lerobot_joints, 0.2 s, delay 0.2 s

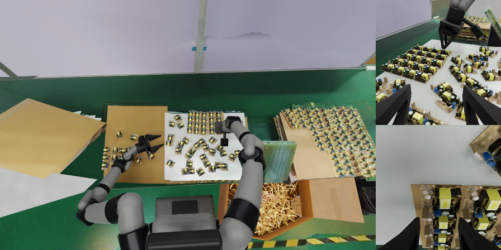R joints -69 22 -98 -43 -60 -34 -11, 525 -239 40, 27 -2 -96, 4 100 0, 36. L joints -9 53 -36 -90 46 -33 -54, 438 118 115, 31 -95 1, -95 -31 0, 51. Camera 63 -5 1163, 40 -3 -91, -4 -100 1
{"right_j1.pos": -68.6, "right_j2.pos": 21.9, "right_j3.pos": -97.8, "right_j4.pos": -43.0, "right_j5.pos": -60.1, "right_j6.pos": -34.3, "right_j7.pos": -11.4, "right_grip.pos": 40, "left_j1.pos": -8.9, "left_j2.pos": 53.3, "left_j3.pos": -35.8, "left_j4.pos": -89.9, "left_j5.pos": 45.6, "left_j6.pos": -33.1, "left_j7.pos": -53.8, "left_grip.pos": 56}

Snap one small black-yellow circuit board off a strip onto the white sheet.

{"right_j1.pos": -67.1, "right_j2.pos": 20.8, "right_j3.pos": -97.5, "right_j4.pos": -41.8, "right_j5.pos": -60.2, "right_j6.pos": -33.7, "right_j7.pos": -11.9, "right_grip.pos": 40, "left_j1.pos": -9.8, "left_j2.pos": 53.7, "left_j3.pos": -36.9, "left_j4.pos": -91.1, "left_j5.pos": 47.3, "left_j6.pos": -29.0, "left_j7.pos": -54.1, "left_grip.pos": 40}
